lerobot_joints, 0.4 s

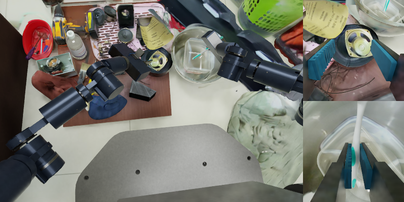R joints 152 -82 -13 48 43 -48 -60, 614 -303 110, 50 -9 -86, -70 -63 -33, 9. L joints -115 -97 147 -63 -20 35 -1, 553 17 165, 43 -61 -67, -79 -61 4, 46. Camera 179 112 974, 21 -12 -97, -10 -99 10
{"right_j1.pos": 151.7, "right_j2.pos": -81.6, "right_j3.pos": -12.7, "right_j4.pos": 48.4, "right_j5.pos": 43.2, "right_j6.pos": -48.0, "right_j7.pos": -60.1, "right_grip.pos": 10, "left_j1.pos": -115.2, "left_j2.pos": -96.9, "left_j3.pos": 147.3, "left_j4.pos": -62.7, "left_j5.pos": -19.7, "left_j6.pos": 34.8, "left_j7.pos": -0.8, "left_grip.pos": 50}

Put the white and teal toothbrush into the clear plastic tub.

{"right_j1.pos": 146.8, "right_j2.pos": -88.4, "right_j3.pos": -15.5, "right_j4.pos": 34.3, "right_j5.pos": 43.1, "right_j6.pos": -41.7, "right_j7.pos": -60.1, "right_grip.pos": 0, "left_j1.pos": -115.2, "left_j2.pos": -97.0, "left_j3.pos": 147.4, "left_j4.pos": -62.7, "left_j5.pos": -19.7, "left_j6.pos": 34.7, "left_j7.pos": -0.6, "left_grip.pos": 49}
